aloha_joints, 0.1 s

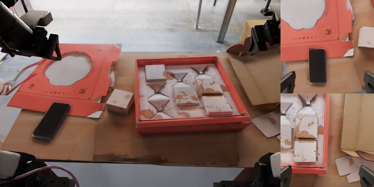R joints -9 80 89 -75 -6 -14, 305 -343 273, 42 4 -90, 10 -99 0, 84. L joints -5 73 84 -74 1 6, 281 283 278, 45 -6 -89, -19 -98 -2, 85. Camera -152 -14 579, 69 4 -73, 3 -100 -3
[-0.081, 1.277, 1.474, -1.298, 0.023, 0.102, 0.94, -0.163, 1.400, 1.557, -1.304, -0.111, -0.245, 0.93]

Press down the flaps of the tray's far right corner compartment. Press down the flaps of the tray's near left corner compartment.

[-0.308, 1.295, 1.400, -1.235, -0.064, -0.059, 0.90, -0.102, 1.528, 1.569, -1.216, -0.132, -0.359, 0.88]
